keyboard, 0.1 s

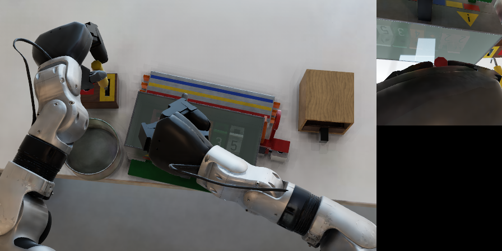R -15 889 281, 5 81 58, -100 2 7, 16, tips -29 71 133, -27 91 125, -56 38 53. L -141 867 368, 52 85 0, -2 1 100, 15, tips 28 72 126, 29 94 123, 58 42 50. Camera 1020, 0 95 30, 100 0 0

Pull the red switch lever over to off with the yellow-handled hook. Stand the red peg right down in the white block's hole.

R> x16 L> x15
